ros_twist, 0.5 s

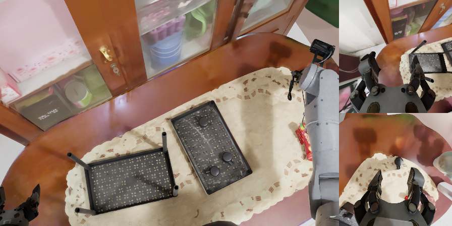R 421 -641 84, 28 -38 -88, -79 -61 1, 70. L 449 290 302, 80 -22 -55, -26 -96 0, 89. Camera 208 -12 1222, 26 -13 -96, -45 -89 0

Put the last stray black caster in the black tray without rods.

right_twist: {linear: {x: -0.001, y: -0.021, z: -0.011}, angular: {x: 0.00, y: 0.01, z: 0.00}}
right_gripper: {position: 0.070}
left_twist: {linear: {x: 0.000, y: 0.000, z: 0.000}, angular: {x: 0.00, y: 0.00, z: 0.00}}
left_gripper: {position: 0.090}
